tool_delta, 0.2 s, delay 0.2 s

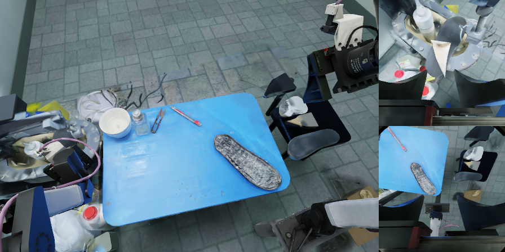R 319 382 297, -18 89 42, 94 3 34, 87. L -442 727 222, -69 48 54, 63 4 77, 71. Camera 860, 0 88 47, 100 0 0

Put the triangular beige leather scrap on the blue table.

L497506522504505496499
